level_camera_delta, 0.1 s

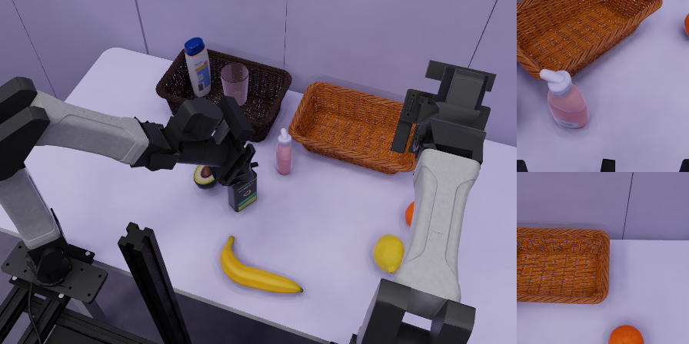R 283 695 548, 24 65 72, 95 0 -32, 74. L -34 870 633, 74 58 34, 42 0 -91, 31. Camera 982, 0 81 59, 100 1 0

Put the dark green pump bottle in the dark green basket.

R500500500500500500500 L500486499499501500469
